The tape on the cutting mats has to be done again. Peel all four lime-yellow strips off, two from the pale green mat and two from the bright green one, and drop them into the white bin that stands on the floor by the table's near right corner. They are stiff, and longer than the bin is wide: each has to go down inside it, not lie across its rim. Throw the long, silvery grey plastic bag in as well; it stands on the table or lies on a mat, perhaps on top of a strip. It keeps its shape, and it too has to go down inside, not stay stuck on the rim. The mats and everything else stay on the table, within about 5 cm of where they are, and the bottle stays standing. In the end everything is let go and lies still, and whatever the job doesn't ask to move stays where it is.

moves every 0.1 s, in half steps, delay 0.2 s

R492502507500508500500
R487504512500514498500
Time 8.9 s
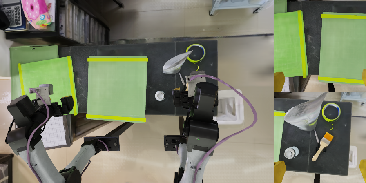C601 R517690253495588547600501510095 L381691244497589545600500507094

R473510521503526496494
R467514530505538497494
R464516535507548495492
R465514540511554496495
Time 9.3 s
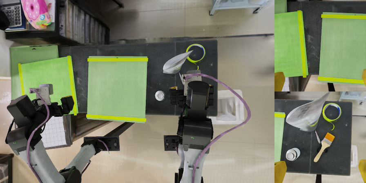C601 R513691254498588547600499506091 L381691244497589545600500507094

R469516541513560495492
R469518539514562493494
R468516536518564493492
R469516532518564492494
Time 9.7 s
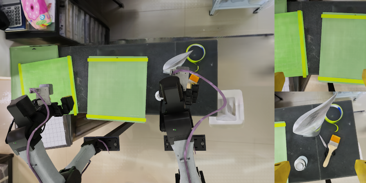C601 R504695259509587548599497488081 L381691244497589545600500507094

R471514531522564490492
R471512531527564489494
R475510534529564490500
R477508534531562490500
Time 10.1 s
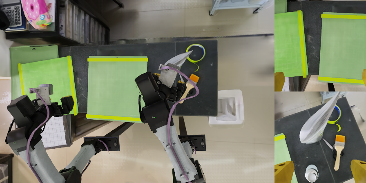C601 R495700263525584548593493464071 L381691244497589545600500507094

R495498525524548491500
R494496519524546491500
R495492515526542493500
R494490511524534493500
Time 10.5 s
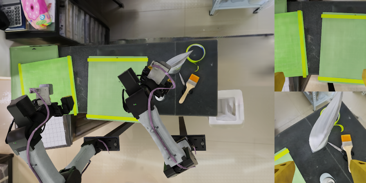C601 R488705268539579547582494442070 L381691244497589545600500507094

R506500509516524493500
R520500510512516492500
R526500512508510491500
R527506510504508491500
